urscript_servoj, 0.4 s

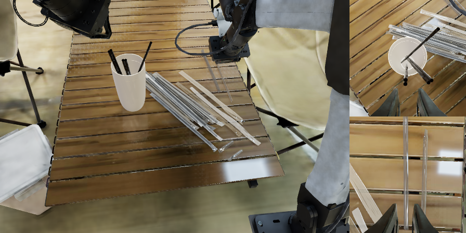R joints 13 113 84 -34 4 7, 464 -215 84, 45 3 -89, 9 -100 1, 17. L joints -34 93 101 -65 0 0, 332 83 279, 45 -31 -84, -56 -83 1, 19. Camera -88 -1 563, 59 -10 -80, -10 -99 5
servoj([0.2245, 1.9755, 1.4585, -0.5932, 0.0717, 0.1134]) # right
rq_move(211) # right
servoj([-0.5998, 1.6242, 1.7593, -1.1277, 0.0053, -0.0055]) # left
rq_move(205) # left

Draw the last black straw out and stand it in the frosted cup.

servoj([0.2242, 1.9347, 1.4748, -0.6144, 0.0721, 0.1128]) # right
rq_move(214) # right
servoj([-0.6108, 1.3530, 1.5429, -1.0771, -0.0116, -0.0063]) # left
rq_move(203) # left
